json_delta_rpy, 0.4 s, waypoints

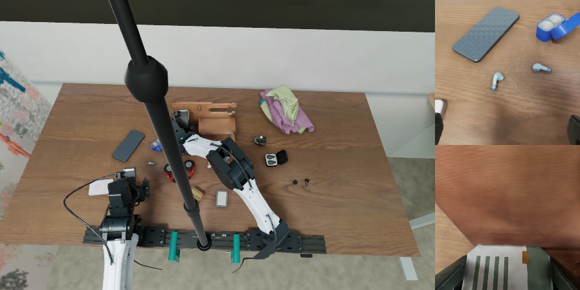R 476 125 64, 82 6 -57, 5 -100 -2, 55. L 185 285 110, 81 18 -55, 15 -98 -9, 91. Camera -152 -36 1001, 49 0 -87, 3 -100 1

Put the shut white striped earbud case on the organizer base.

{"right": {"position": {"x": 6.3, "y": -2.1, "z": -27.3}, "rotation": {"roll": -2.1, "pitch": 1.7, "yaw": 0.0}, "grip": 0.55}, "left": {"position": {"x": 0.0, "y": 0.0, "z": 0.2}}}
